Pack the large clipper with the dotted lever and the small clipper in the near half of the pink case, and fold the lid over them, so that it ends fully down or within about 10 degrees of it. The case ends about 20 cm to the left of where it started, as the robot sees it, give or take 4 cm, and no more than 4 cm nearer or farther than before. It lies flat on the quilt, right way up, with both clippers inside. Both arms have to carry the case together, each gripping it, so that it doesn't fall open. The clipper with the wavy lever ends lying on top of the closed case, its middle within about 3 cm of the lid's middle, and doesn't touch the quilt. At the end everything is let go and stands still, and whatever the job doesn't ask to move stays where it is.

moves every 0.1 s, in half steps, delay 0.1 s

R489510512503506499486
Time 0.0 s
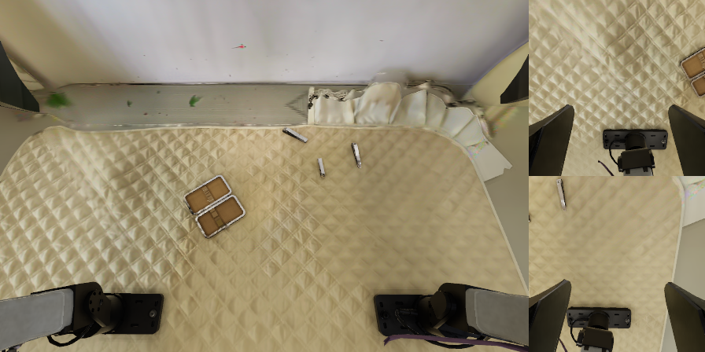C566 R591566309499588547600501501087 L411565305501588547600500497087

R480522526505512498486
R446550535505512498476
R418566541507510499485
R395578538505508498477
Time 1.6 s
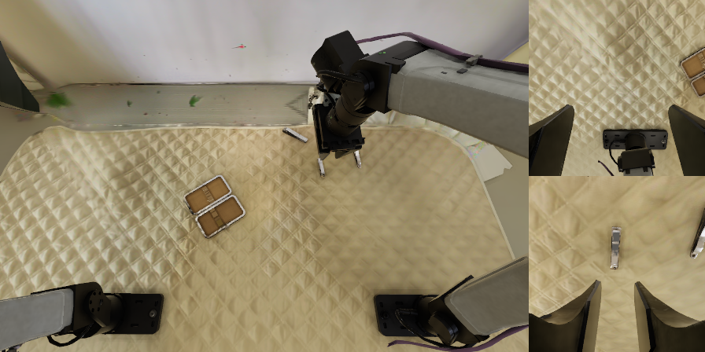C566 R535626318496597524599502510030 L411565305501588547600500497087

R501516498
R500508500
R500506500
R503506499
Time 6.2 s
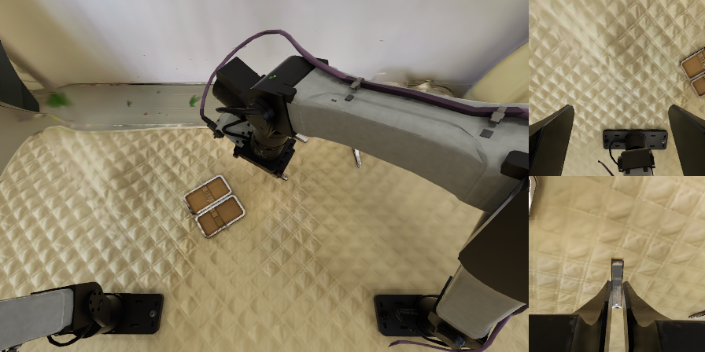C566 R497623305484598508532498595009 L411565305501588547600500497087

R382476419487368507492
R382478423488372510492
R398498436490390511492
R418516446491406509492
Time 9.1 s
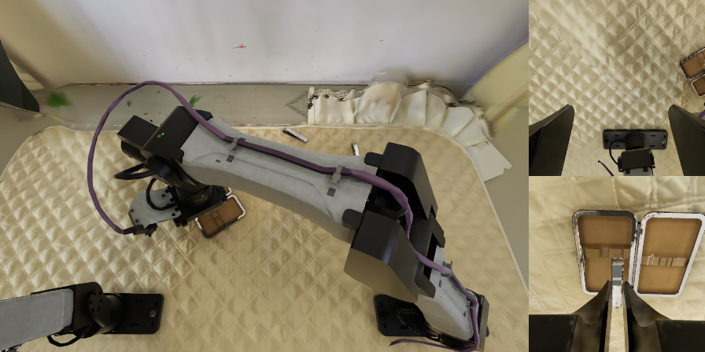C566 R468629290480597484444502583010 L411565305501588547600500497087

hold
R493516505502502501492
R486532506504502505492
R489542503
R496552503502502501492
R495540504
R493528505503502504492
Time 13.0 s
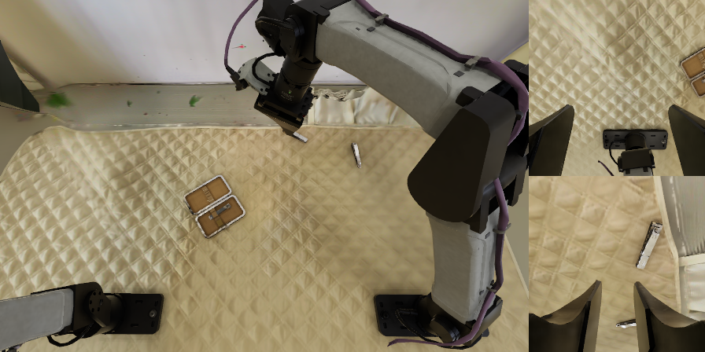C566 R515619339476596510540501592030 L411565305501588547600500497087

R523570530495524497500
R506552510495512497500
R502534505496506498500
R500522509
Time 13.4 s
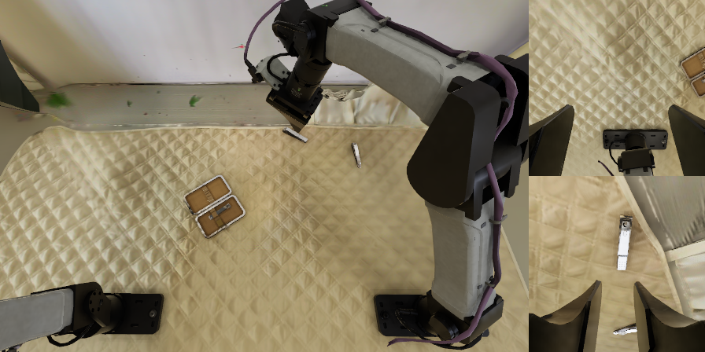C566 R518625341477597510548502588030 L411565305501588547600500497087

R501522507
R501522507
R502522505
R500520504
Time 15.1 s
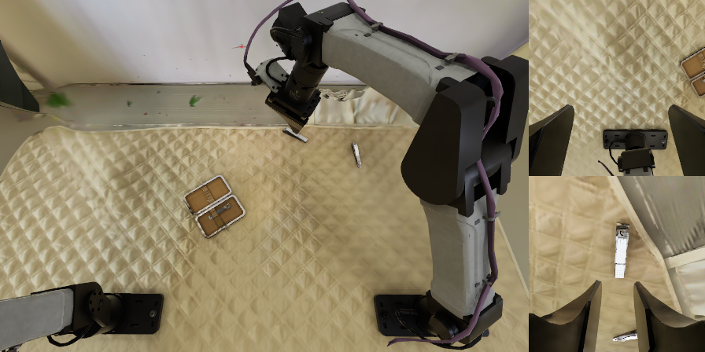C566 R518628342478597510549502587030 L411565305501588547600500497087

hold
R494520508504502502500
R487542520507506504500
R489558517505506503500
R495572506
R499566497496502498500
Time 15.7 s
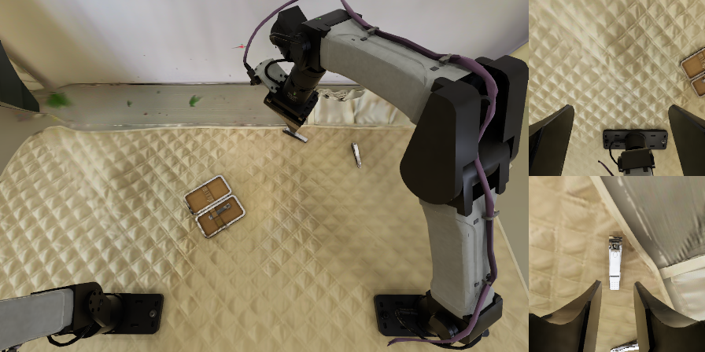C566 R516633345477596513551501586030 L411565305501588547600500497087

R503554495495502497500
R503536495
R505528491
R506522489
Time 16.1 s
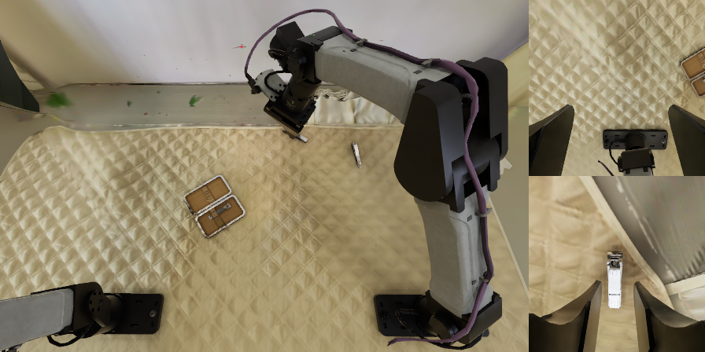C566 R516638345478597512551501586030 L411565305501588547600500497087

R505518491
R504514493
R504512493
R504512493
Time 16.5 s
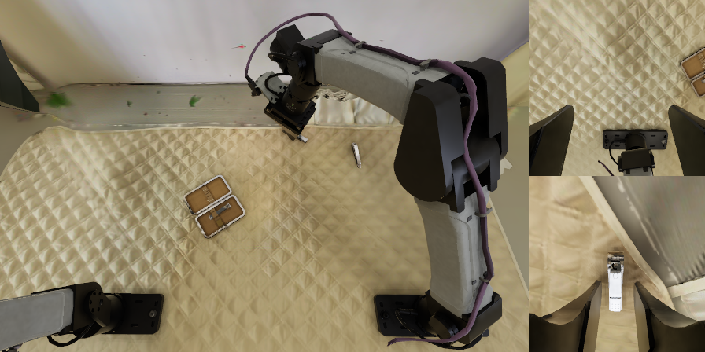C566 R517639344478597512551501586030 L411565305501588547600500497087

R504510493
R504508493496500498470
R504508493496500498470
R503508490494500499485
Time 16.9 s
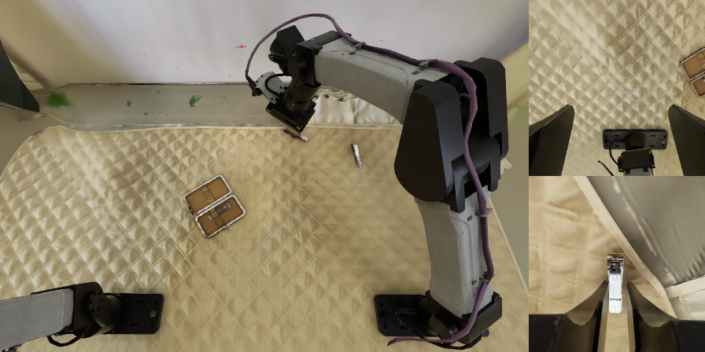C566 R517639345478597513552500586012 L411565305501588547600500497087

R502508488494500499489
R502508488494500499489
R501508489496500500489
R502506488494500499490 L510514512503504499471
R506504485492500498490 L520528526505510498471
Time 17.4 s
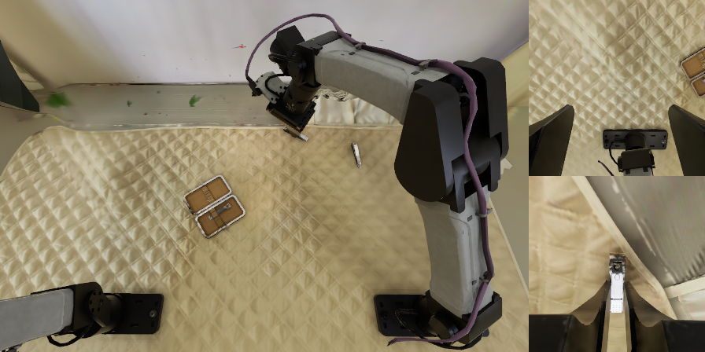C566 R517639345478597513552500586012 L411565305501588547600500497076

R508492480490496497490 L544570532502520496460
R513480471487494495490 L567592535502530496470
R513450466485478494490 L581610526498536495460
R513420462483464493490 L584612525497538492466
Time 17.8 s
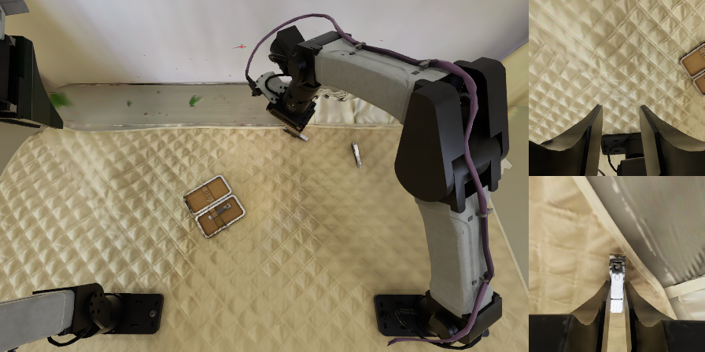C566 R518639344480597511551501586012 L418583307508592538599498486022

R479390453493448501490 L565602518497536492478
R443376446503438508490 L552592513497532492500
R408404407504432509490 L531572505495522493500
R381414382510428512490 L522558496492516494500
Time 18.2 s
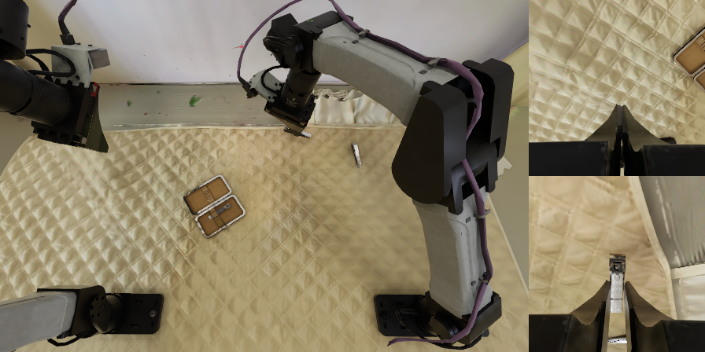C566 R513631337481598502530504595012 L426599307515594530596494472000

R377420364509426514490 L515534497494512495500
R386428360506426514490 L514518498498510495500
R390436369506430514490 L513508500500508496500
R398444371504432513490 L513506497500506496500
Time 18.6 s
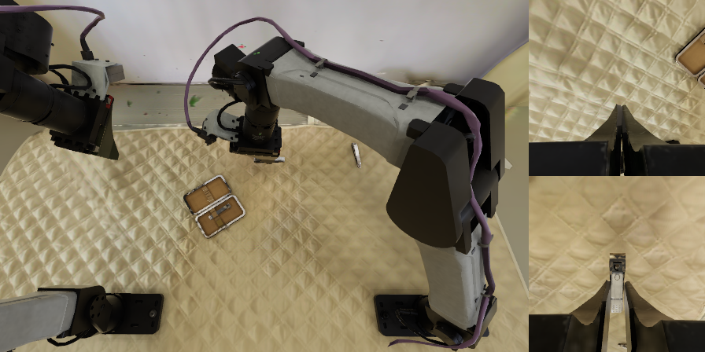C566 R494627313482598493492505600012 L426603307516595528595493470000

R396446374505432516490 L511506497497506496500
R394444375504434518490 L512504495497506496500
R407460398504442518490 L511504497497506496500
R416476418504448518490 L509504496
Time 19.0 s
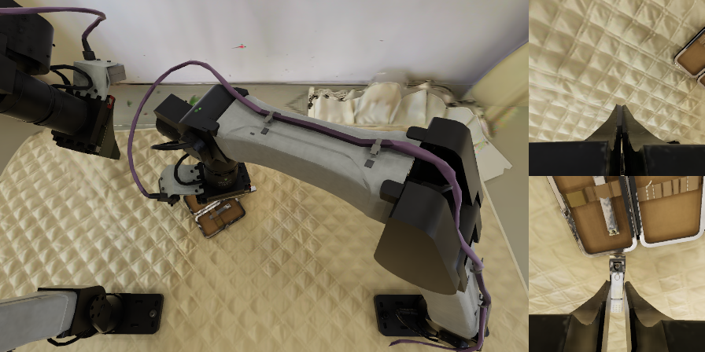C566 R477628292483598488460505592012 L427603307517594528595492468000

R445492454502462514490 L505504496
R466506478501474512490 L502502496
R479504498500484509490
R484502501498490508490
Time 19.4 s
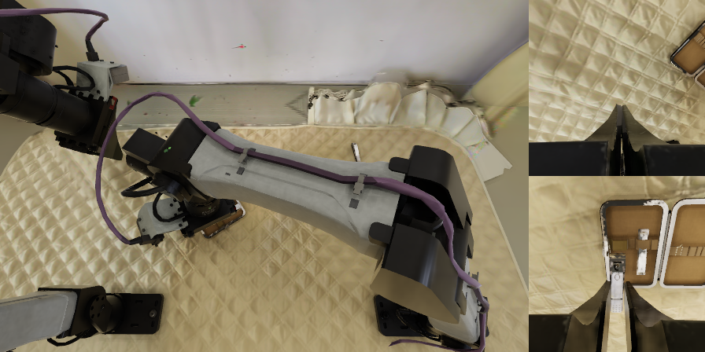C566 R473629285484598486448504585012 L428604307519594527594491467000

R481492502500492509490
R479488501499492511490
R482486500500494509490
R482486500498494508490
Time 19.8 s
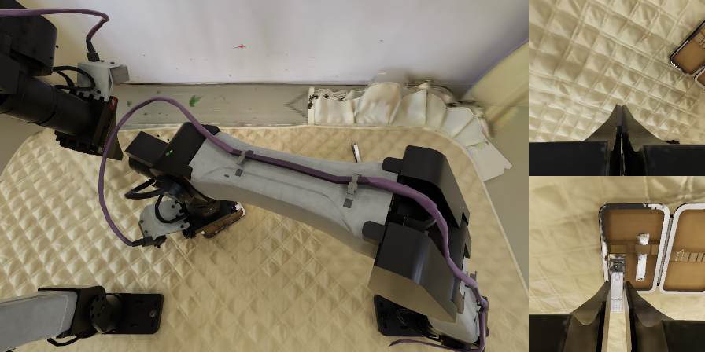C566 R473630285484598485447504584012 L428604307519594527594491467000

R484486501498494508490
R486486502499496506490
R487488503499498506490
R492492503
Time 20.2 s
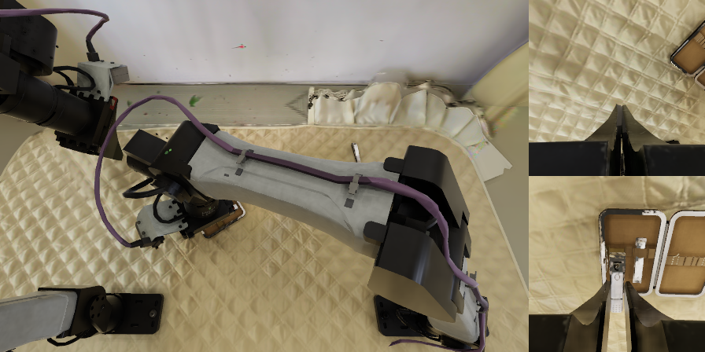C566 R471629285481597484444503583012 L428604307519594527594491467000

hold
hold
hold
hold
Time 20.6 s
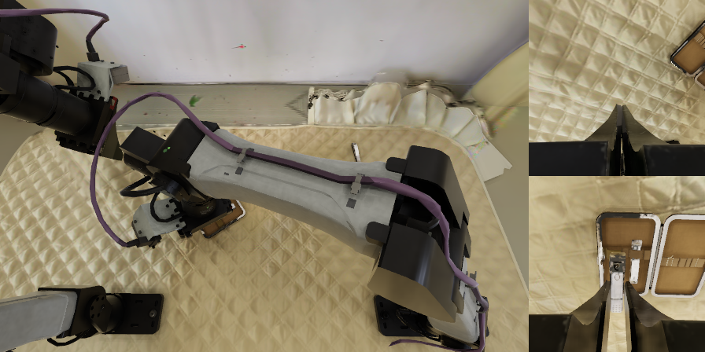C566 R470628285480597484444502583012 L428604307519594527594491467000

hold
R498516504504500502490
R490532506504500505490
R495544504
R502550501502500501490
R505542498501500498490
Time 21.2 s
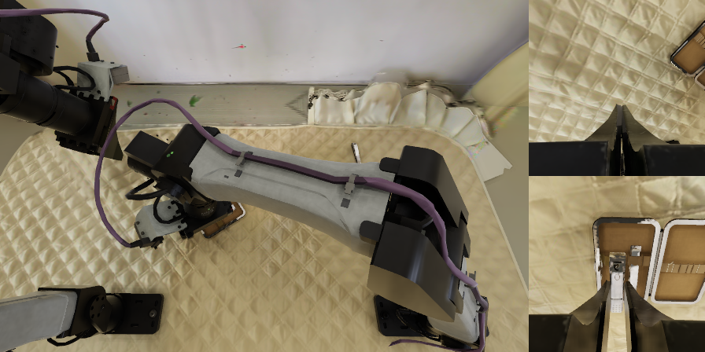C566 R470632285480597484444502583012 L428604307519594527594491467000

R508536497
R508526497501500498490
R511522497500500496490
R505512498
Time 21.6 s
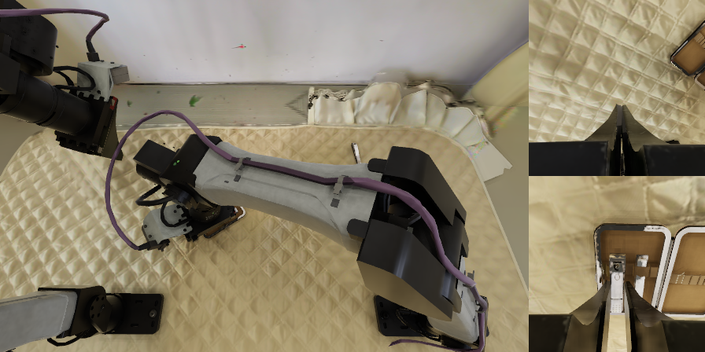C566 R471636285480597484444503583012 L428604307519594527594491467000

R505512498
R505510498
R504508500
R504508500501500498514
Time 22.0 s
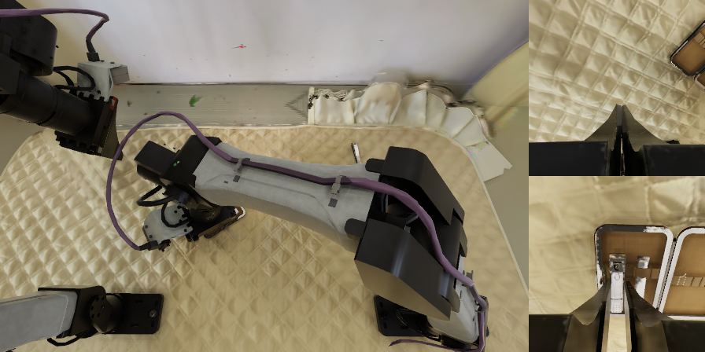C566 R471636285481597484444503583012 L428604307519594527594491467000

R504508500501500498509
R504508500501500498507
R505508498
R505506498
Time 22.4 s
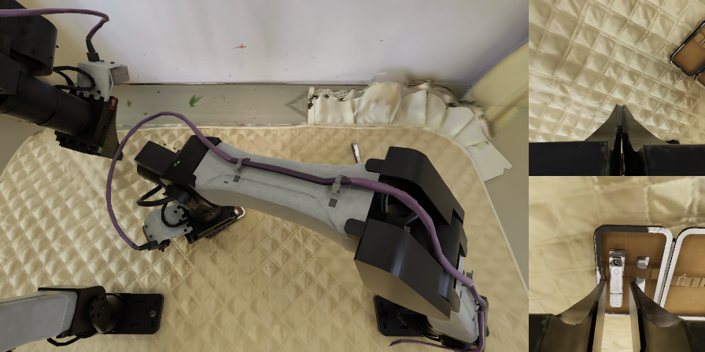C566 R471637285481597484444503583021 L428604307519594527594491467000

R504504500
hold
R505500498
R508498497500500496500
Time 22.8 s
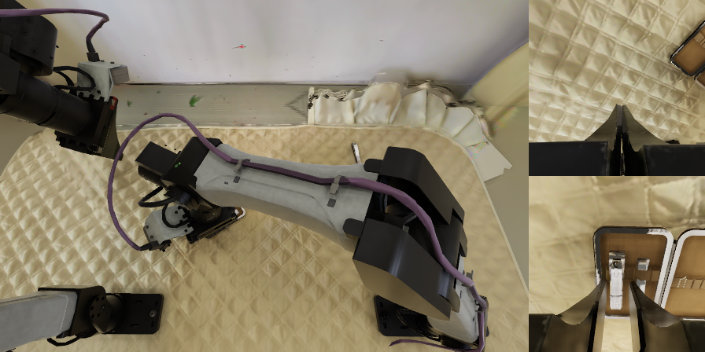C566 R471637285480597484444502583021 L428604307519594527594491467000

R513484496
R517472493497500492500
R518452491497500492500
R518432491497498492500
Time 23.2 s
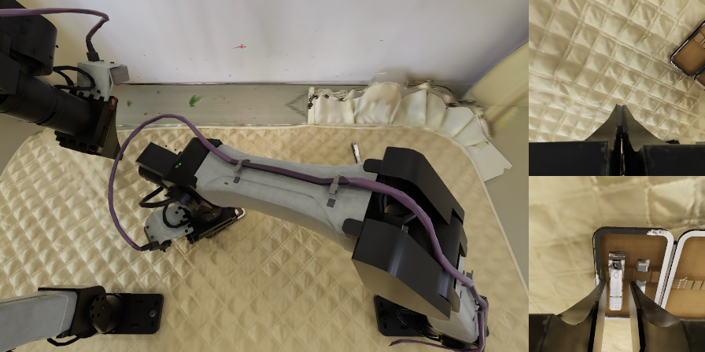C566 R471636285481597484444503583020 L428604307519594527594491467000

R505410503497496501518
R493396514497494510518
R454410562501494525512
R424432603501496537500
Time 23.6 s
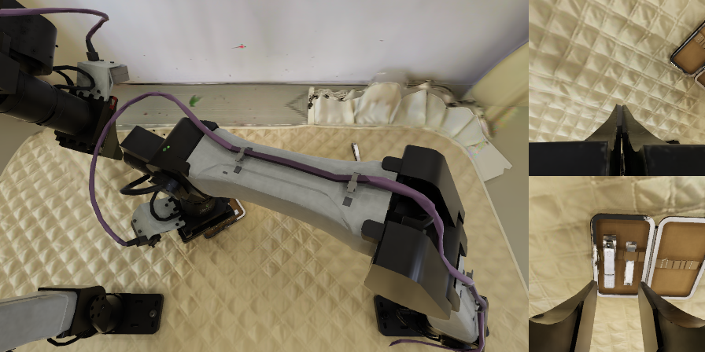C566 R467624288475596485442498582038 L428604307519594527594491467000

R422482611503498538500
R441526593504498531500
R474548541497496514500
R484542514494496508500
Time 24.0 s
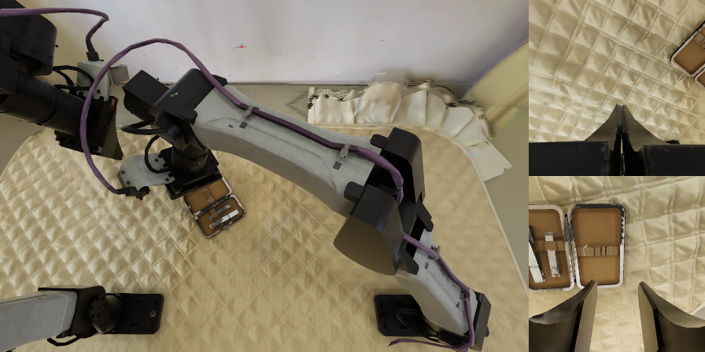C566 R459626306462592489446488583038 L428604307519594527594491467000

R486524497493496505500
R488512494494496503500
R486502493497496505500
R485496494497498505500
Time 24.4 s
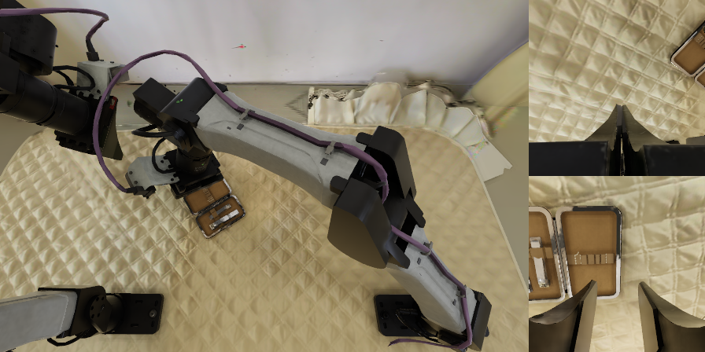C566 R459629306463592487445490583038 L428604307519594527594491467000

R487492495499498506500
R487492495499498506500
R488492498499498506500
R489492499
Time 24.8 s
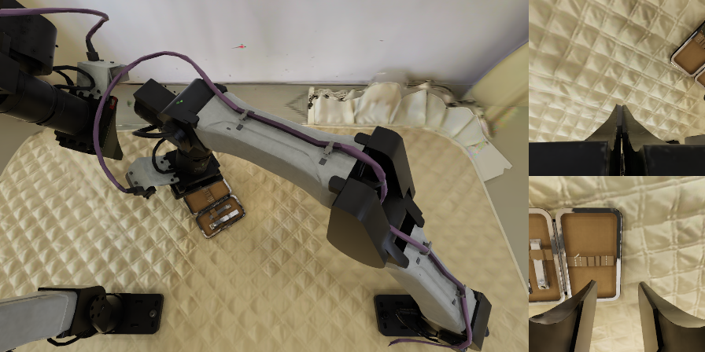C566 R458629306462592486445490583038 L428604307519594527594491467000

R493494501
R493494501
R495494502
R496494503
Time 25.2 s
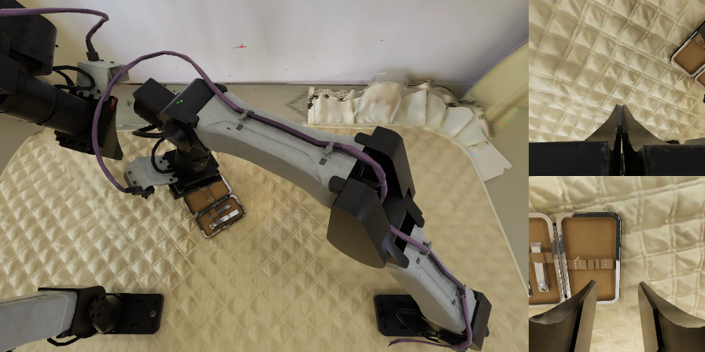C566 R458629306461591486445489583038 L428604307519594527594491467000

hold
hold
R503504499
R503504499
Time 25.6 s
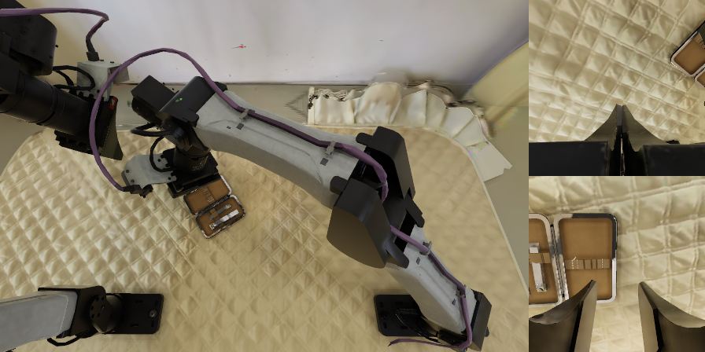C566 R457628306460591486445488583038 L428604307519594527594491467000

R503504499
R503504499
R503504499
R503502499
R503504499
R503504499
R494520503501500503500
R487536507502500505500
R491546504
R493544501501500503500
R496534500
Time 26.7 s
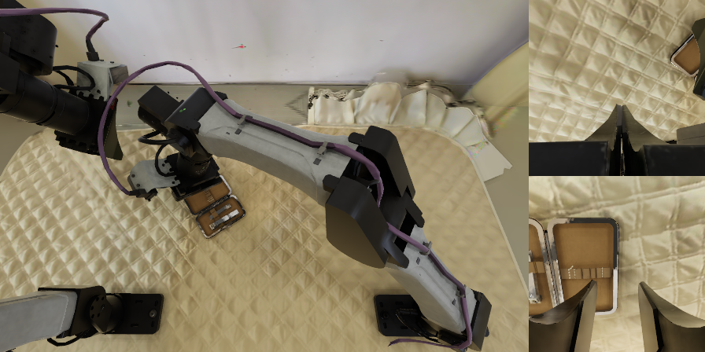C566 R457635306461591486445489583038 L428604307519594527594491467000

R496524500500500500500
R499518497
R500512496
R502512496
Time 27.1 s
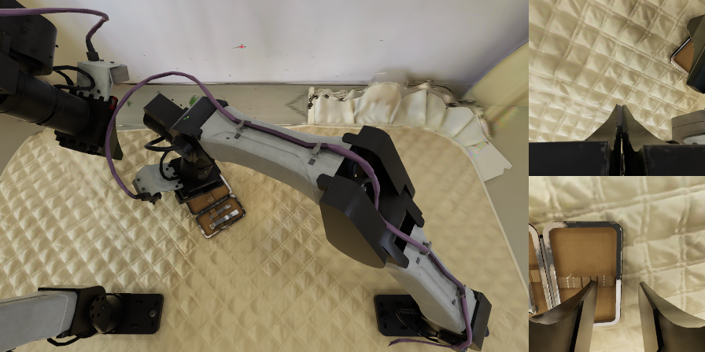C566 R457637306460591486445488583038 L428604307519594527594491467000

R502512496
R502510496
R502510496
R502510496
R502508496
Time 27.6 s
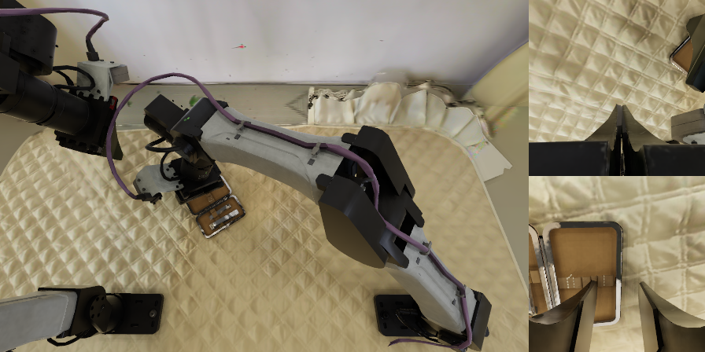C566 R457637306460591486445488583038 L428604307519594527594491467000

R501508498498500499462
R501508498498500499462
R495508504502502501479
R505512498
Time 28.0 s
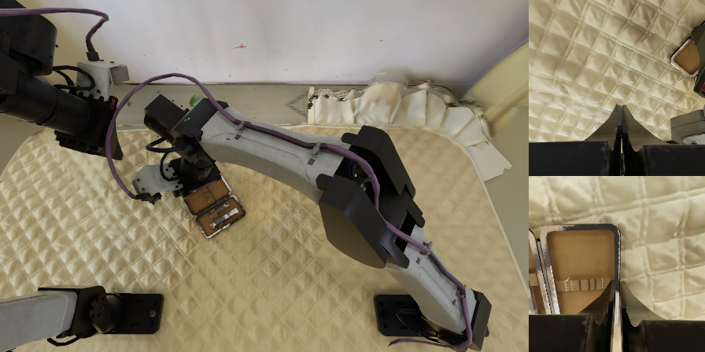C566 R456637306459590486445488582004 L428604307519594527594491467000

R505510498
R505510498
R505510498
R505510498
R492502512507502504497
R478494525515502510497
R463470537536504526497
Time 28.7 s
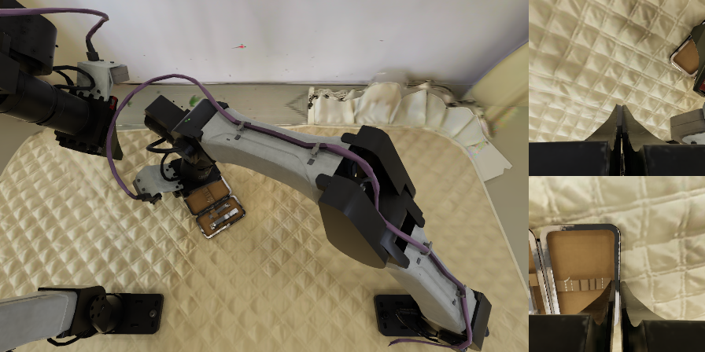C566 R456638306459590486445487582004 L428604307519594527594491467000

R448448552557506543497
R449420550578508558497
R449394550592510566497
R458376541598510571496 L528512494488516496500
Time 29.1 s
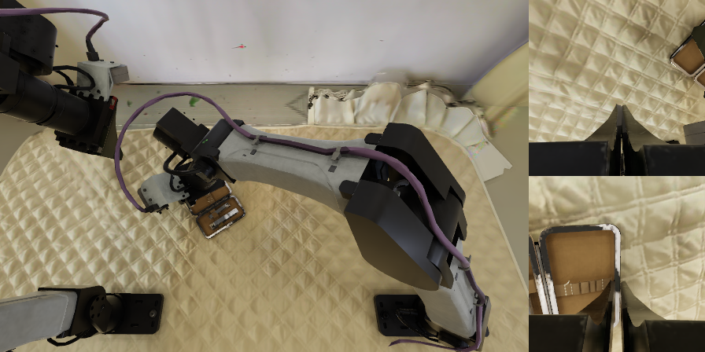C566 R456636306445583505449461577005 L428604307519594527594491467000

R468360531598512571496 L555522486477532493500
R480354521597512573496 L604542482459560488500
R490352511596512572496 L640554478444580482500
R502368496588510568496 L659562483438590481500
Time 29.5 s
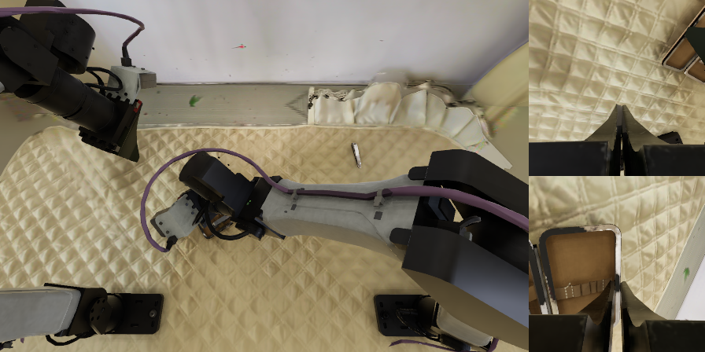C566 R458628304426557535465423553005 L440609308524597507583483448000

R515384485582508563496 L659564483436590480500
R517432480554506539496 L629566490447574484500
R512478481532502517496 L600566498458560485500
R501484498518504509496 L558556492474532489500
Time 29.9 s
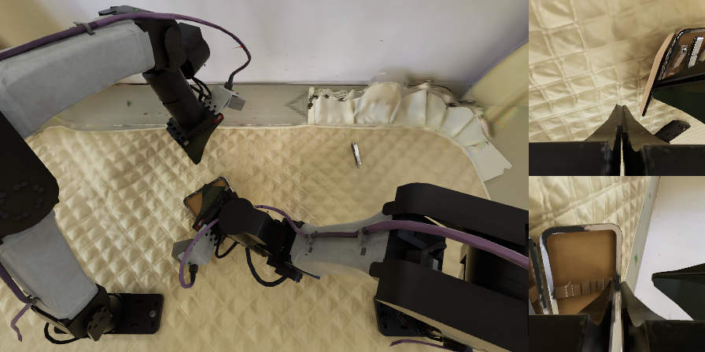C566 R461623299418533546479407529005 L464622312524593472554464424000

R499486502511504506496 L531548489486510493500
R496486503507504504496 L517534468489500494500
R496488503506504501496 L517532459491498495500
R495488504506504501496 L515524449488500496500
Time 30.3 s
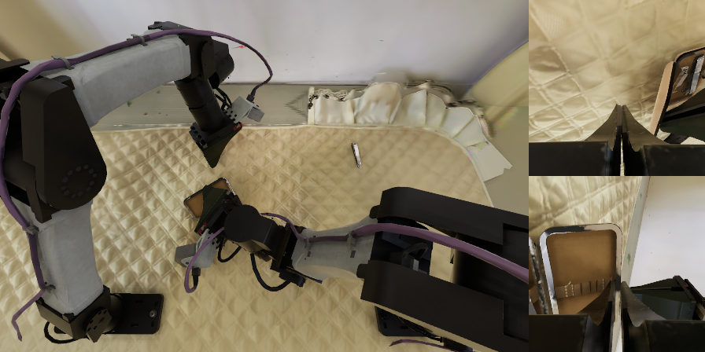C566 R462623299417530547480406526005 L467629311523592467549460423000

R495488504505504503496 L517506450490500497500
R497488505504504502496 L513494466494498495500
R497488505 L508488475495496493500
R497488505 L505484482497496494500
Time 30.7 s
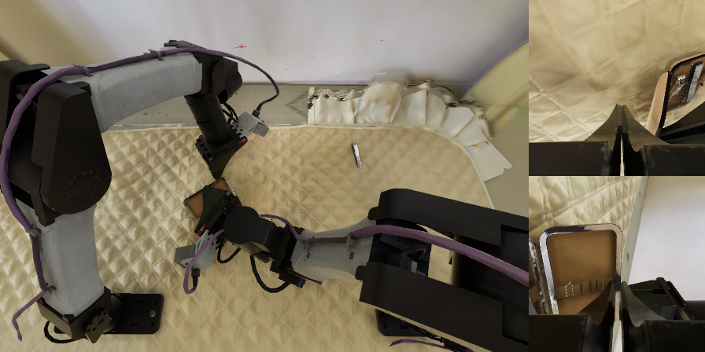C566 R462623298418530548480405525005 L469632307521591464548458423000

R497488505 L503482481497496494500
R497488505 L503482481497496494500
R495490504 L503482481497496494500
R495490504 L503484486496496495500
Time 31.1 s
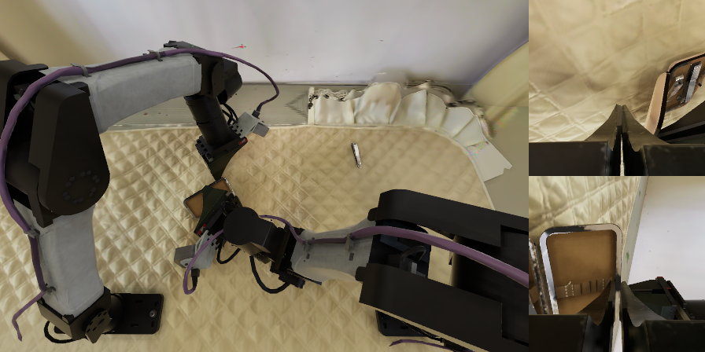C566 R462623298418530548480405525005 L469631306522591464548458423000

R495490504 L503490490
R497490505 L500498491
R498492504 L497500494
R498492504 L496500495
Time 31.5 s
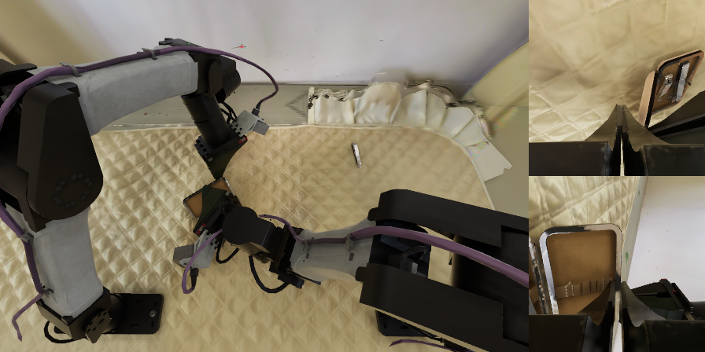C566 R461623299418530549480405525005 L470630306525590464548456424000

R498492504 L496500495
R499492502 L496500495
R499494502 L496500495
R499494502 L496500495
R499494502 L496500498
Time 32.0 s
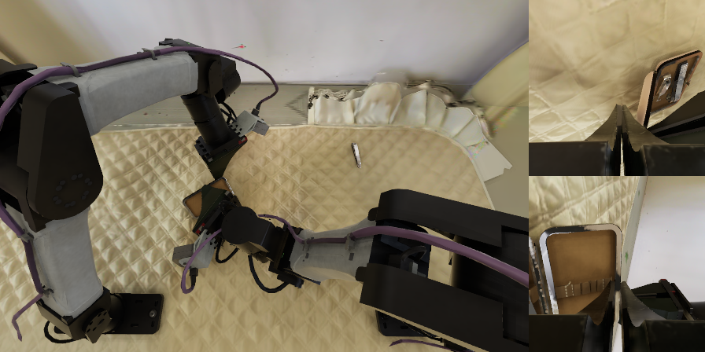C566 R461623299418530549480405525005 L470630305524590463549456424000

R499494502
R499494502
R500494500
R500494500
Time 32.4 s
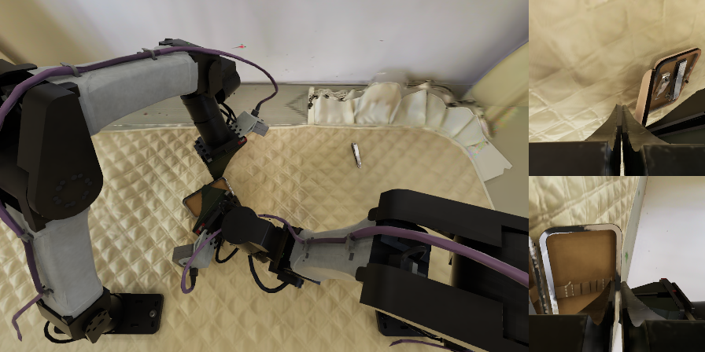C566 R461623299418530549480405525005 L470630305524590463549456425000

R500494500
R500494500
R500494500
R500494500502500501516
R500494500502500501516
R500494500501500503513
R498496499
hold
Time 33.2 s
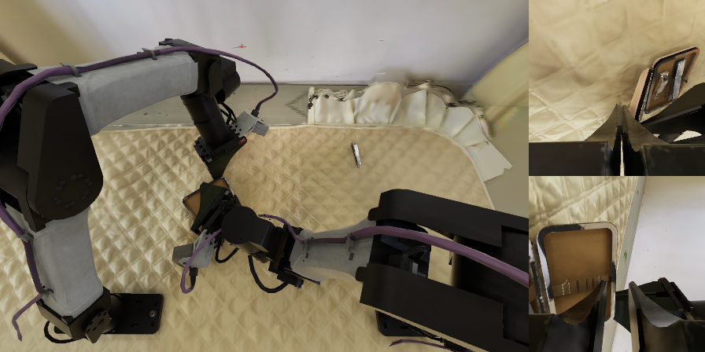C566 R461622299418529549481405524020 L470630305524590463549456425000

hold
hold
R504502497500500500522
R505502496499500502522
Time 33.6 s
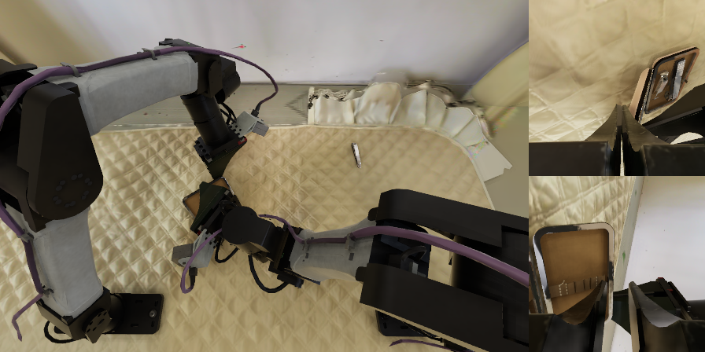C566 R461622299418529549482405524028 L470630305524590463549456425000

R514510491498500499514
R523522487495500493500
R549550471481500476500
R571572458467500463500
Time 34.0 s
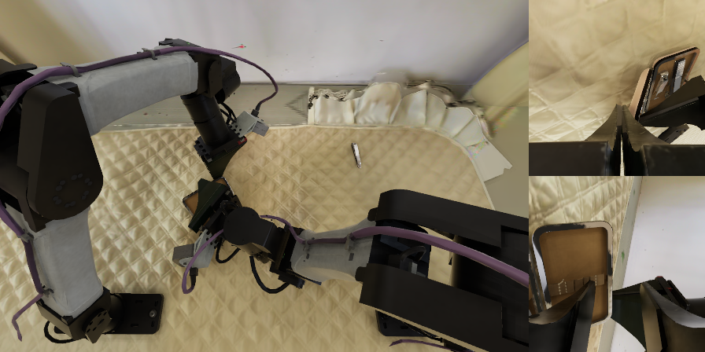C566 R463623298418530549481405525042 L470630305524590463549456425000

R593558447441512454488 L505498491
R606546438419522447488 L509494482
R633530465410554469492 L512490477
R655526497410584487500 L514486473
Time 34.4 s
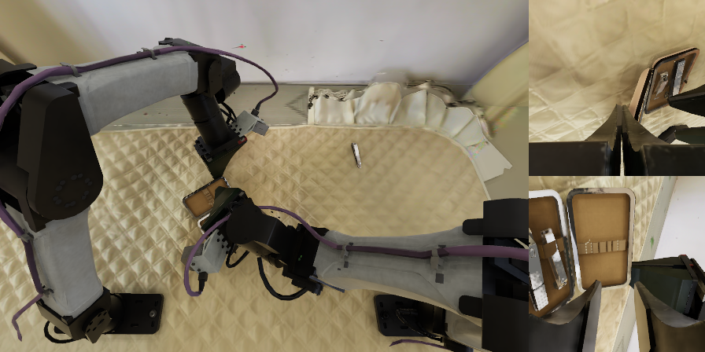C566 R473620294426550546475417550030 L470629305524590463549456425000

R680546514407602488500 L516484470
R695556529405610484500 L514480469
R691542531407610488500 L513476471
R683530525409610493500 L514476473
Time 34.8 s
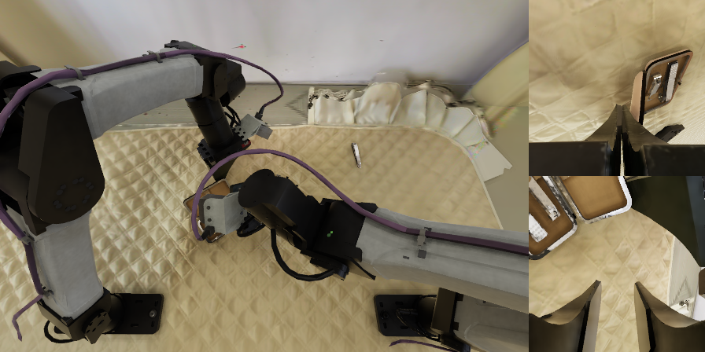C566 R500620305454570554518448583030 L472629302523590462549456425000

R678524522414610501500 L513478475504498497500
R672522517420610506500 L515482476
R671522510423612510500 L514484473511496501500
R666522505424612512500 L516486473516496504500
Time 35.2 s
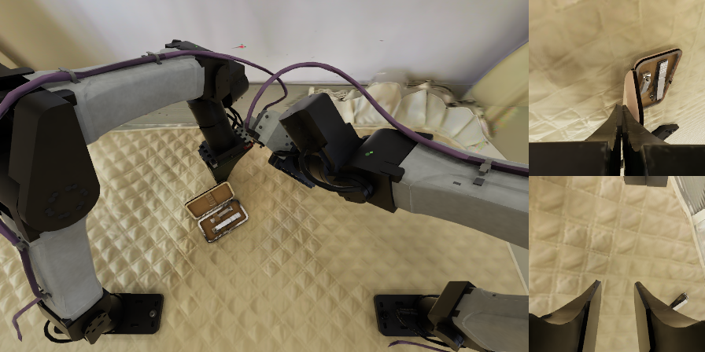C566 R524618317476581553563472572030 L473628300522590462550456425000

R657526509426610513500 L516490470525496508500
R649536512426606516500 L513492475530496511500
R622556504434592515500 L508498475536494514500
R598568499443580515500 L504502479539492516500
